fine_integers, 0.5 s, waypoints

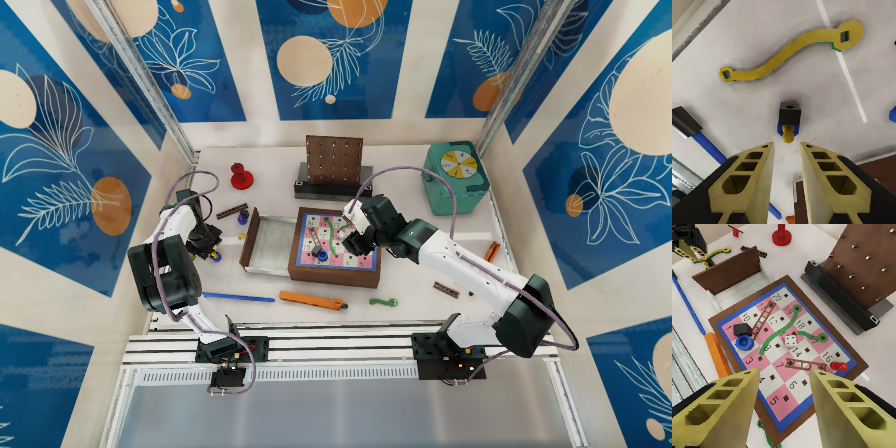R 264 -43 196, 44 48 -76, 74 -68 0, 47. L 290 403 60, 4 8 -100, 85 -53 -1, 24. Camera -146 7 973, 50 0 -87, -2 -100 -1
26365,-4327,19633,-24797,-10885,-9172,4740,28966,40271,6015,-27027,-14934,-1073,2355

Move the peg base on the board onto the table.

23463,1226,18633,-24809,-13411,-6674,4726,29162,40068,7615,-27021,-14929,-1354,2421
